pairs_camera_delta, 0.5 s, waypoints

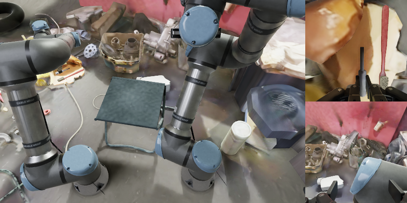R 140 -224 709, 16 -25 95, 99 5 -16, 88. L -578 -191 1323, -1 63 77, 61 62 -50, 14. Camera 971, 2 -63 -78

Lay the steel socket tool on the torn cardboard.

L: position x=+0 y=+4 z=+6 rotation rx=+0.0 ry=+0.1 rz=+0.2 grip=-13
